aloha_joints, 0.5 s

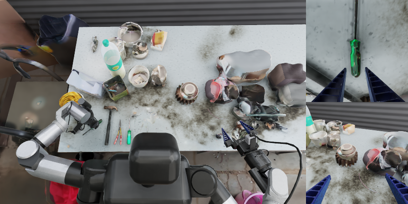R joints 75 -51 -52 -124 11 -42 -10, 242 -427 258, 90 34 -27, 36 -93 2, 103. L joints -35 88 -42 -111 84 70 -77, 310 359 37, -1 0 -100, 74 68 0, 37. Camera 52 -25 1171, 33 1 -94, 0 -100 -1
[-0.606, 1.535, -0.734, -1.939, 1.458, 1.230, -1.348, 0.36, 1.313, -0.882, -0.909, -2.164, 0.197, -0.729, -0.166, 1.00]

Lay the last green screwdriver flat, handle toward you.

[-0.594, 1.545, -0.732, -1.944, 1.461, 1.217, -1.340, 0.36, 1.313, -0.882, -0.909, -2.164, 0.197, -0.729, -0.166, 1.00]
